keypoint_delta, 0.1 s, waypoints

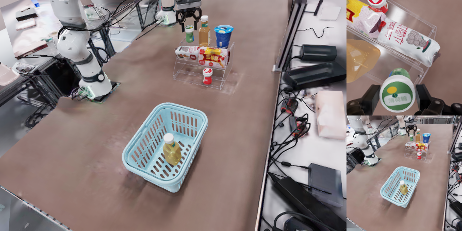R 33 504 1115, 0 100 -1, -100 0 -6, 54. Camera 743, -9 74 66, 99 12 0

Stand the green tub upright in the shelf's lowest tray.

R491460470459500498537500502
